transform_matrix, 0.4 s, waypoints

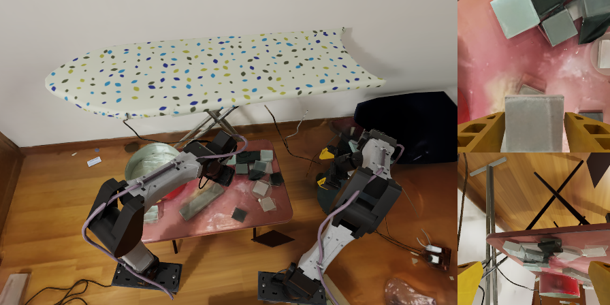R 381 -342 114, 22 47 -86, -97 15 -17, 94. L 319 29 126, 35 -14 -93, -35 -94 1, 50. Camera -98 -18 868, 57 3 -82, 8 -100 2
right matrix: -0.051 -0.974 0.219 0.381 -0.870 0.151 0.469 -0.342 -0.490 -0.166 -0.856 0.114; gripper: 0.094
left matrix: 0.870 -0.346 0.351 0.319 -0.316 -0.938 -0.140 0.029 0.377 0.011 -0.926 0.126; gripper: 0.050

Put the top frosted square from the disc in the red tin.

right matrix: -0.050 -0.974 0.219 0.381 -0.871 0.150 0.468 -0.342 -0.489 -0.167 -0.856 0.114
left matrix: 0.874 -0.299 0.383 0.309 -0.269 -0.954 -0.130 0.193 0.405 0.010 -0.914 0.150; gripper: 0.046
